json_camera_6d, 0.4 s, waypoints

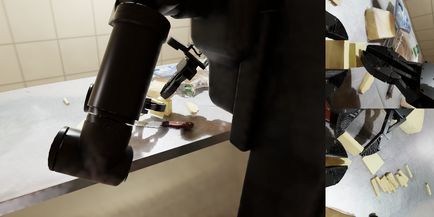R 6 -56 1008, -63 71 31, -9 -46 88, 14. L -24 -14 978, 48 4 88, 84 29 -47, 53. Camera 504, 0 -88 -47
{"right": {"position": [0.006, -0.056, 1.008], "rotation": [-0.771, -0.530, -0.353, -0.085, -0.463, 0.882], "gripper": 0.014}, "left": {"position": [-0.024, -0.014, 0.978], "rotation": [0.271, -0.957, -0.099, 0.837, 0.285, -0.467], "gripper": 0.053}}

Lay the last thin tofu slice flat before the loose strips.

{"right": {"position": [0.040, -0.107, 0.993], "rotation": [-0.759, -0.537, -0.368, -0.092, -0.472, 0.877], "gripper": 0.083}, "left": {"position": [-0.064, -0.033, 0.960], "rotation": [0.662, -0.740, -0.117, 0.565, 0.596, -0.571], "gripper": 0.051}}
